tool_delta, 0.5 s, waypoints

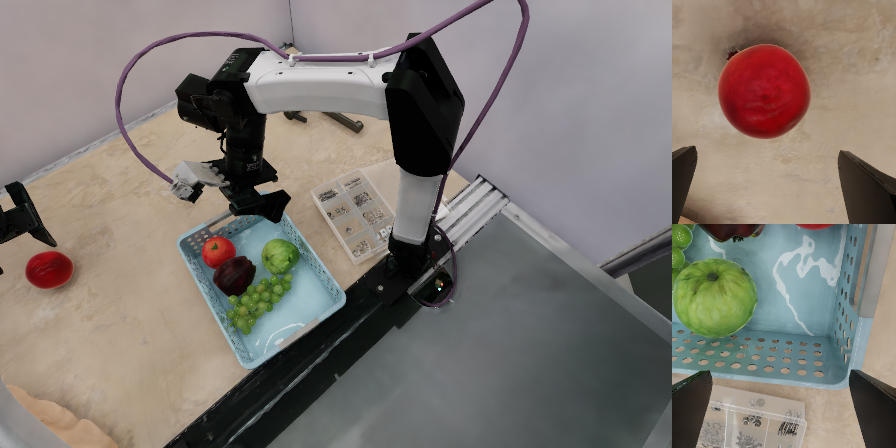R -144 553 348, -22 93 -31, -63 11 77, 87. L -567 572 258, -14 98 17, 82 2 57, 88. Camera 689, 0 88 48, 100 0 0

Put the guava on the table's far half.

R527449523522487483501 L500500500500500500501
